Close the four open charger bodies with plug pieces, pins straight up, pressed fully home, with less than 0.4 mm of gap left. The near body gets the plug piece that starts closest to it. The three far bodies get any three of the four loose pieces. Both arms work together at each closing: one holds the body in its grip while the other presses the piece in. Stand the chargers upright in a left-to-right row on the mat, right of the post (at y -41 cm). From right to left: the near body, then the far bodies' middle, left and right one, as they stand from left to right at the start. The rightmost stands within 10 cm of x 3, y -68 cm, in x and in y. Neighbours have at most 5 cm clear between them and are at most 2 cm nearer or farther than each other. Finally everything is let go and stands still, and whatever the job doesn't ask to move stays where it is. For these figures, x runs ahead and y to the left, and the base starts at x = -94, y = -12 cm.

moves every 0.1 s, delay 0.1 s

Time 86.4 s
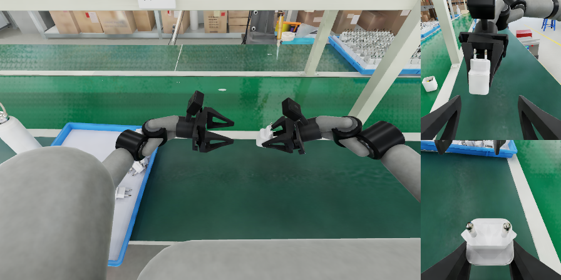C546 R540606352415548521517487598035e612582256 L514594347599512492491508401058e431587266

R555514493495518499490 L471493499499504524500
R556512493495520501490 L472496498498503524500
R560513492495522501490 L471498499498501525500
R561513492495523501490 L472499498498500525500
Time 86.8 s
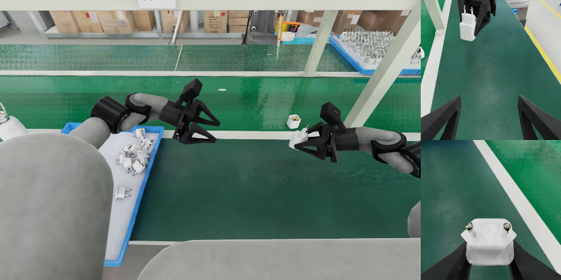C546 R561608352422549539540491591035e615580244 L505592346591538485484501401058e422574269

R561511493495523502490 L472500497498500524500
R563510494495523502490 L473502495497499524500
R566509495496524502490 L473503495497498524500
R568510495496525501490 L472503495498499524500e494460504
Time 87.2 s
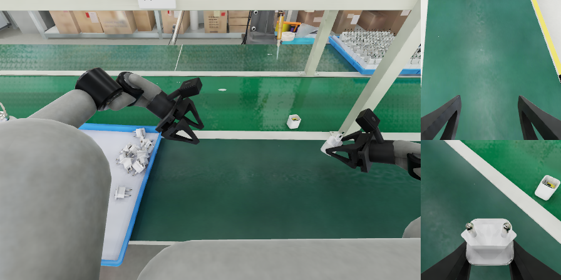C546 R584611350437552558566495575035e611585232 L494594345573566483485492401058e417560271

R567510495496524501490 L471504494498498524500e496460504
R567510494496524501490 L467503493499497525500
R567509494496524501490 L466502493499498525500
R566510494496524500490 L466505488499499524500
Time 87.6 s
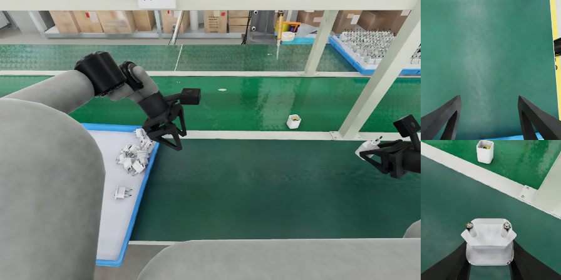C546 R614615348462556574589499546035e607588228 L481598341543588481493483402058e415545272

R567509495496524500490 L464506486500498523500e499466494
R566511495497523499490 L459508482502498523500e498463488
R565514494497523499490 L453507484505498524500
R549519495497517499490 L452509484508496523500
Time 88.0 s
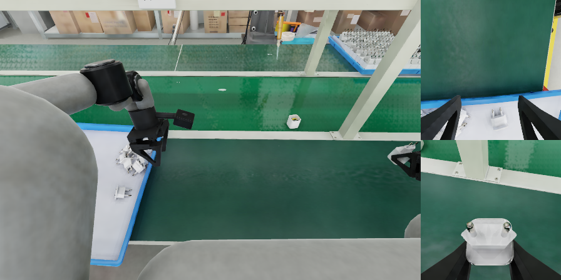C546 R640619347487560579599501515035e606589231 L466604333512597480500480402058e415534270

R533524496497512500490 L455515479508496522500
R517522497499506500490 L460520482508494519500e501484487
R509517498 L466521487509493516500e503491494
R504513498 L476514498509494513500
